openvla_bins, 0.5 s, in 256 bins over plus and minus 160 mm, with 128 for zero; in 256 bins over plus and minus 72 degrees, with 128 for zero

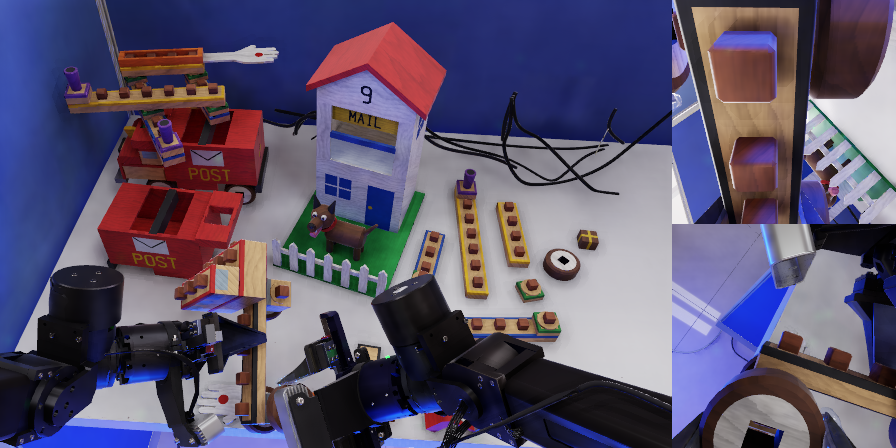R -40 192 619, -79 34 51, -31 -94 14, 51. L -100 130 663, 83 1 56, -53 30 79, 31. Camera 701, 3 -68 -73

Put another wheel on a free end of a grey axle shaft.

125 129 132 128 128 128 30 128 128 128 128 128 128 0
